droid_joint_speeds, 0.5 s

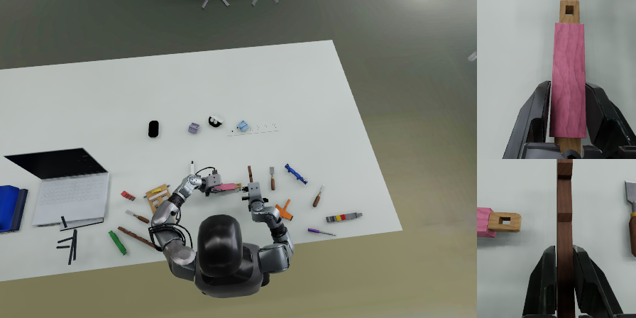R joints -22 -19 6 -33 71 71 -58, 279 -117 53, 70 3 -71, 5 -100 1, 12. L joints -71 45 -69 24 -39 13 -52, 313 28 34, 1 -70 -71, -100 -4 3, 28. Camera 24 -35 1083, 38 -3 -93, -7 -100 0

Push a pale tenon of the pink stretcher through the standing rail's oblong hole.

[0.00, 0.00, 0.00, 0.00, 0.00, 0.00, 0.00, 1.00, 0.03, -0.13, -0.01, 0.23, 0.05, -0.12, -0.03, 1.00]
